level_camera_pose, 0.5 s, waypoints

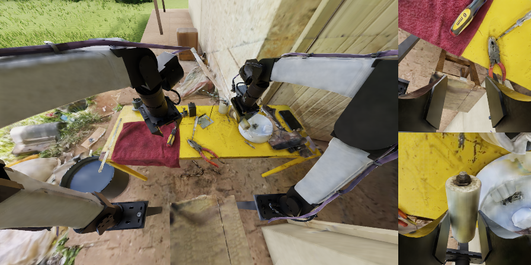R 220 419 352, -6 99 15, 94 1 33, 40. L -108 350 240, -8 97 22, 84 -6 54, 56. Camera 515, 2 84 55, 100 -2 0
R555605338494599515594501533040 L473588310492597522584494554056

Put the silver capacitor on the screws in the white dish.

R571599339500598517600499501000 L487598310490598515572497569056
